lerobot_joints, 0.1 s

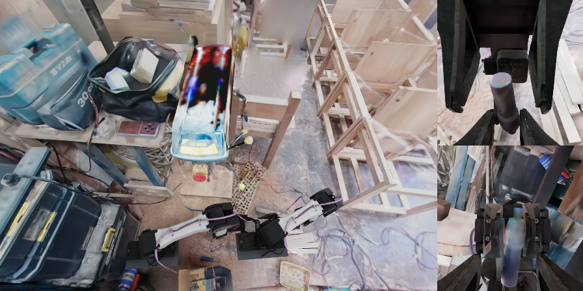R joints -67 183 85 -71 -29 -16, 108 -281 299, 11 98 -17, -93 4 -36, 44. L joints -74 179 75 82 9 26, 116 -266 272, 11 -92 -37, -93 3 -36, 19. Camera -108 -44 1403, 55 -3 -83, -7 -100 0
{"right_j1.pos": -67.3, "right_j2.pos": 183.2, "right_j3.pos": 84.7, "right_j4.pos": -70.6, "right_j5.pos": -28.6, "right_j6.pos": -16.2, "right_grip.pos": 49, "left_j1.pos": -74.0, "left_j2.pos": 178.8, "left_j3.pos": 75.2, "left_j4.pos": 81.9, "left_j5.pos": 8.6, "left_j6.pos": 25.8, "left_grip.pos": 22}

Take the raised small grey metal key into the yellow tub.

{"right_j1.pos": -67.2, "right_j2.pos": 183.4, "right_j3.pos": 85.0, "right_j4.pos": -71.2, "right_j5.pos": -28.4, "right_j6.pos": -16.3, "right_grip.pos": 49, "left_j1.pos": -74.1, "left_j2.pos": 178.8, "left_j3.pos": 75.1, "left_j4.pos": 81.8, "left_j5.pos": 8.2, "left_j6.pos": 25.6, "left_grip.pos": 0}
